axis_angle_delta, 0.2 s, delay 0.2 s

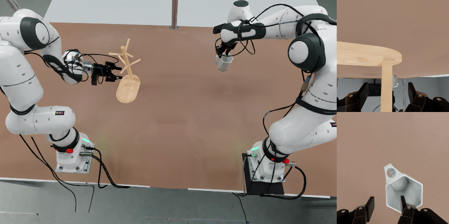R 585 -313 144, 2 -3 -100, 46 -89 4, 48. L 468 336 69, 19 -89 -41, 98 20 0, 68. Camera -296 -1 1087, 44 2 -90, 5 -100 0

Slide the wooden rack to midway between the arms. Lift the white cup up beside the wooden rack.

right position: -0.2 0.1 -2.8; rotation: 0.07 0.06 1.00 0.1; gripper: 3.9
left position: 0.3 -3.4 0.3; rotation: -0.50 -0.01 0.87 1.0; gripper: 5.1
